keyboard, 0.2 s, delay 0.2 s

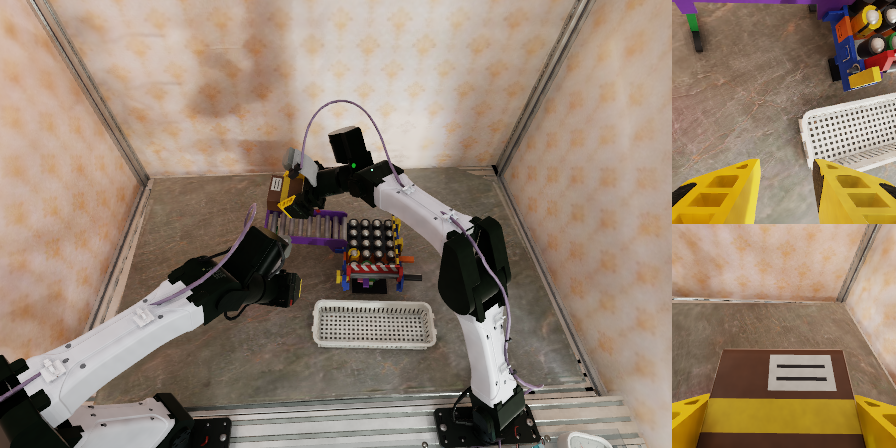R -102 582 556, -91 40 12, 7 -14 99, 72. L -95 653 358, 30 83 47, 95 -21 -22, 32. Camera 833, 1 78 62, 100 -2 0

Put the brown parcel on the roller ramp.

R> i1 x41 L> x1
